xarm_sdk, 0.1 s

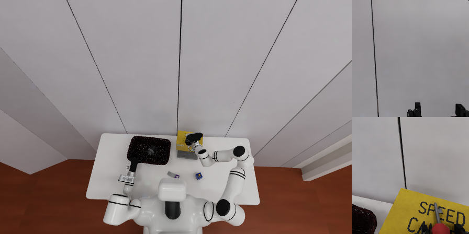R 483 -103 188, 65 17 -74, 25 -97 0, 46. L 389 265 152, 97 -14 19, -12 -98 -14, 62. Camera -96 -8 1435, 52 1 -85, 4 -100 1
right.set_servo_cartesian([482.9, -103.0, 188.1, -179.6, -42.2, 14.4])
right.set_gripper_position(628)
left.set_servo_cartesian([389.3, 265.0, 152.3, -36.1, -76.2, -151.4])
left.set_gripper_position(850)

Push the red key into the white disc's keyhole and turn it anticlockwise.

right.set_servo_cartesian([483.1, -103.1, 188.1, -179.7, -42.2, 14.3])
right.set_gripper_position(25)
